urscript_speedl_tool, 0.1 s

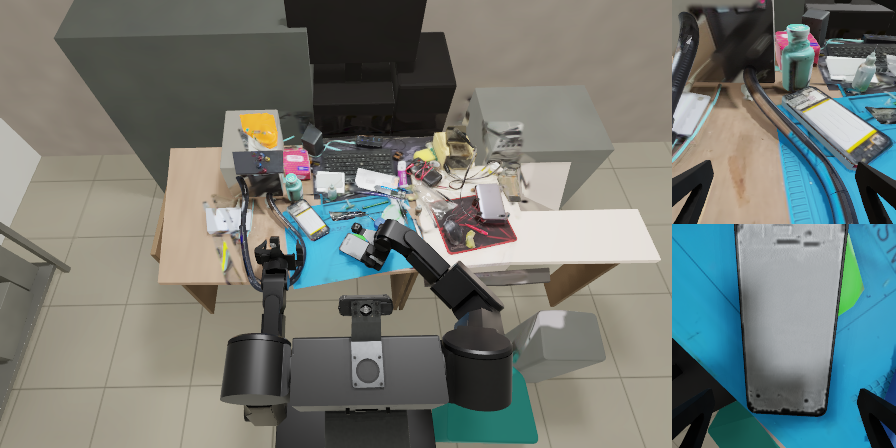R 109 1158 546, -17 98 10, 48 -1 88, 99. L -193 1113 561, 0 34 94, 100 -1 1, 99. Camera 1207, -2 87 49, 100 2 0

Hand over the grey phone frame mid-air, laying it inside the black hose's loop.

speedl(in_tool([-0.003, -0.011, 0.062, 0.01, 0.10, 0.06]), a=5) # right
rq_move(2) # right
speedl(in_tool([0.000, 0.000, 0.000, 0.00, 0.00, 0.00]), a=5) # left
rq_move(3) # left
